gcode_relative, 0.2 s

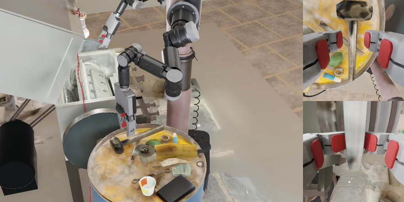R 593 -313 32, 49 19 -85, 35 -94 -1, 15. L 236 606 99, 0 -1 -100, 58 -81 0, 55. Base. Head 14 58. Camera -53 1996 1378, 9 -79 -61, -99 -12 0

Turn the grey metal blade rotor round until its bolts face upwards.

T1 G91 G1 X8.4 Y2.5 Z7.2 A-0.3 B0.1 C-0.1 S14.0
T2 G91 G1 X0.5 Y-0.1 Z0.1 A0.0 B0.0 C-0.1 S54.8
M100 (base) 0.0 0.0 -0.1
